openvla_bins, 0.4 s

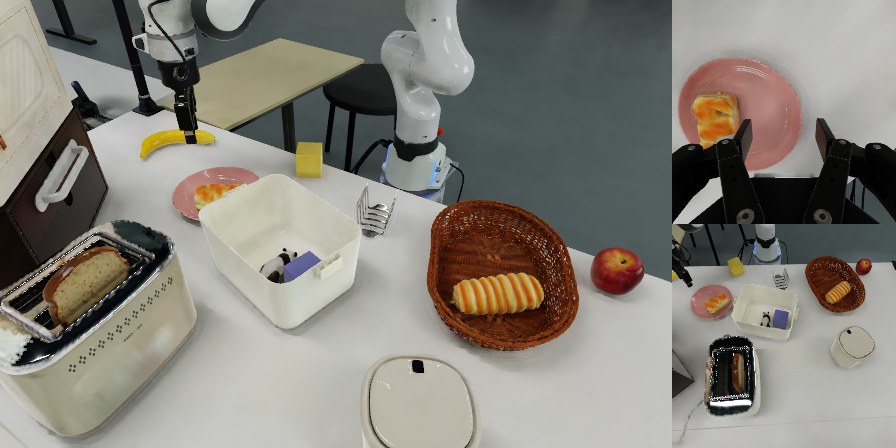R -313 -197 988, -2 77 63, -18 -63 76, 62. Camera 626, 0 -76 -65

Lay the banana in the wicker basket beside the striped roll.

105 113 165 127 128 128 177
